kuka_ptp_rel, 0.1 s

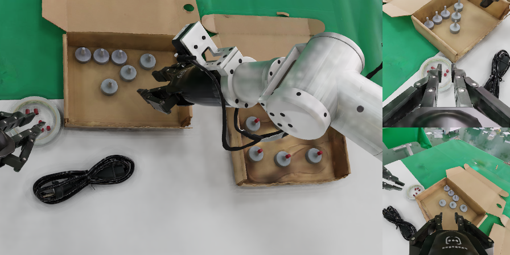R joints 56 15 -155 73 40 -53 92, 463 41 90, 34 36 -87, 73 -68 0, 39. L joints -16 -52 113 -69 -114 40 -1, 394 253 91, 49 -51 -70, -72 -69 0, 17. Camera 141 210 865, 28 -28 -92, -11 -96 26

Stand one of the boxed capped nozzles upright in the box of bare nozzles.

R: PTP_REL {A1 -2.18, A2 4.45, A3 0.46, A4 4.44, A5 -0.19, A6 0.66, A7 0.40}
R: GRIP(39.1)
L: PTP_REL {A1 0.47, A2 -0.88, A3 -0.30, A4 -0.61, A5 -0.35, A6 0.22, A7 -0.67}
L: GRIP(11.4)
